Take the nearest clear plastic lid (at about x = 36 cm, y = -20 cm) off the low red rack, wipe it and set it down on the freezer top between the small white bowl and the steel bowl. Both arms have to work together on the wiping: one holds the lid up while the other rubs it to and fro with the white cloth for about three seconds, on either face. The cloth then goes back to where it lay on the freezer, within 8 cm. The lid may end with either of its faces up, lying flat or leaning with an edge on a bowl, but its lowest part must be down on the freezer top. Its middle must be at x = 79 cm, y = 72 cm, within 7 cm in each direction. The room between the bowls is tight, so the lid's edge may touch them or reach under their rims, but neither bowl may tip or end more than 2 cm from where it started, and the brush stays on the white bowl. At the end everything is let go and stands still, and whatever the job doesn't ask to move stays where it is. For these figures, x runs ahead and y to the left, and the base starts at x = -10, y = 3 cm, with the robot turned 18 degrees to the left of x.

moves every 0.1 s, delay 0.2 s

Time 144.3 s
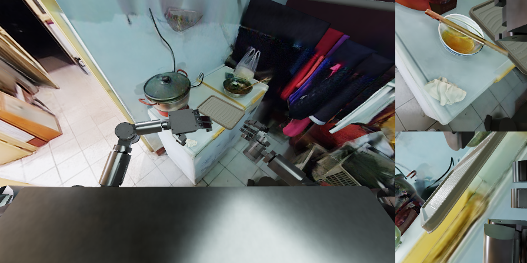C555 R578663378443491582497401487058e600620264 L492624337495599513576496565120e414617262 E500556

hold
hold
hold
hold
hold
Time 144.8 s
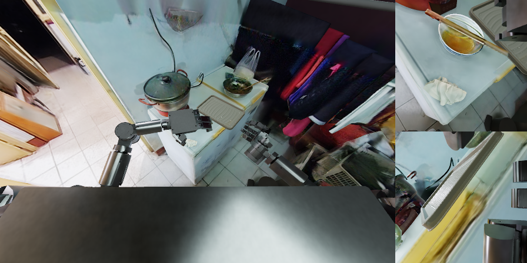C555 R579663376443491582497401487058e601621262 L492624337495599513576496565120e414617262 E500556

hold
hold
hold
hold
hold
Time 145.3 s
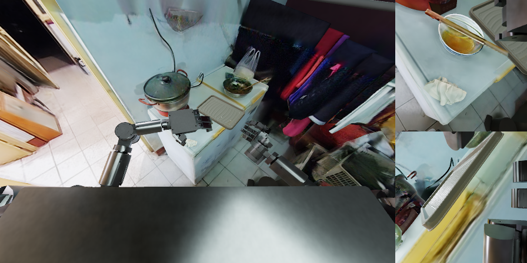C555 R579663376443491582497401487058e601621262 L492624337495599513576496565120e414617262 E500556

hold
hold
hold
hold
hold
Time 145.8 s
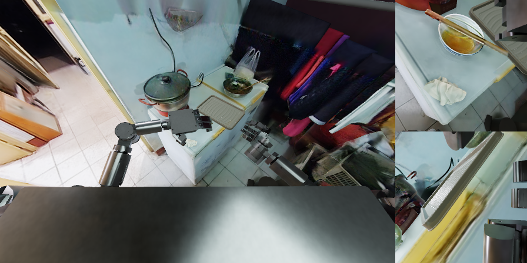C555 R579663376443491582497401487058e601621262 L492624337495599513576496565120e414617262 E500556

done
